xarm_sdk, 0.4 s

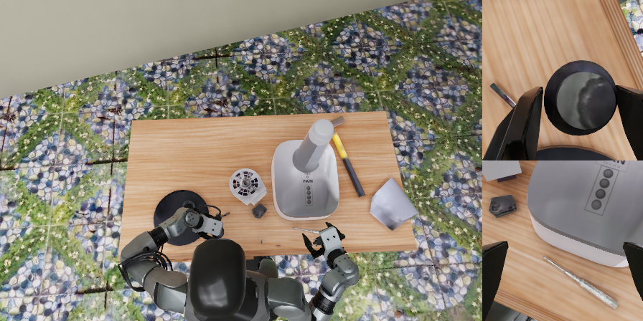R 176 -277 180, 74 32 -59, 40 -92 -1, 82. L 185 61 68, -20 -55 -81, -95 32 2, 50. Camera 66 -42 1169, 34 1 -94, 0 -100 -1
right.set_servo_cartesian([175.6, -276.9, 180.4, -179.0, -53.7, 22.5])
right.set_gripper_position(850)
left.set_servo_cartesian([184.6, 60.9, 68.4, 178.7, -35.8, -108.0])
left.set_gripper_position(521)

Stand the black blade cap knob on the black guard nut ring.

right.set_servo_cartesian([175.6, -277.0, 180.4, -179.0, -53.7, 22.5])
left.set_servo_cartesian([188.2, 59.8, 72.5, 179.4, -36.3, -108.5])
left.set_gripper_position(85)
